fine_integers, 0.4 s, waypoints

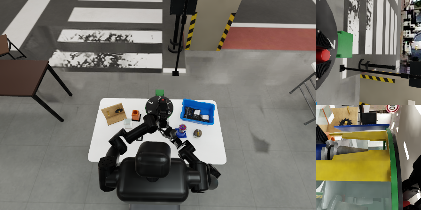R 468 -21 201, 72 69 0, 69 -72 0, 36. L 595 -54 347, 94 0 -35, 0 -100 1, 19. Camera -106 -16 1473, 51 0 -86, 2 -100 1
46767,-2092,20073,-17759,-7109,-17723,3588,59520,-5401,34655,25724,108,17912,1924

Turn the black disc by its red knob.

47848,-2173,20100,-17784,-7103,-17730,2200,59532,-5381,34655,25727,114,17917,1336
